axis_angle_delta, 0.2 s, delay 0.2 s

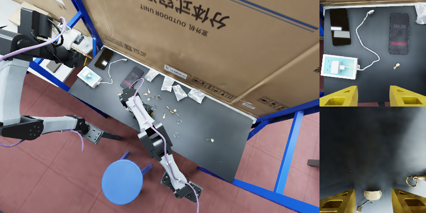R 231 20 13, -1 -38 -93, 100 -3 0, 30. L 275 350 322, 49 -2 -87, -3 -100 0, 25. Camera 108 -114 847, 25 12 -96, 47 -88 1

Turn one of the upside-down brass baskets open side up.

right position: -0.2 -0.8 -0.1; rotation: -0.94 0.34 -0.06 2.0; gripper: 3.0
left position: 0.0 0.0 0.0; gripper: 2.6
